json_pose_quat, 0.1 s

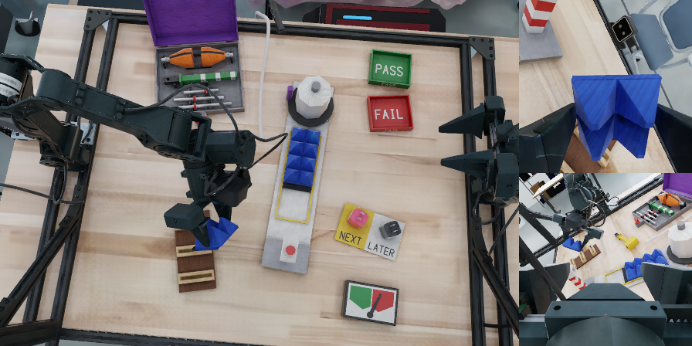R 1 -265 279, 0 94 -33, 87 -17 -47, 79. L -152 116 120, -76 -24 -60, -64 44 63, 64. Camera -258 27 964, 26 2 -97, 8 -100 0
{"right": {"position": [0.001, -0.265, 0.279], "rotation": [0.499, -0.708, -0.407, -0.290], "gripper": 0.079}, "left": {"position": [-0.152, 0.116, 0.120], "rotation": [0.426, 0.512, -0.734, -0.135], "gripper": 0.064}}

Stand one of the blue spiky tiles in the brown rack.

{"right": {"position": [0.002, -0.265, 0.279], "gripper": 0.080}, "left": {"position": [-0.158, 0.136, 0.122], "rotation": [0.459, 0.442, -0.763, -0.108], "gripper": 0.052}}
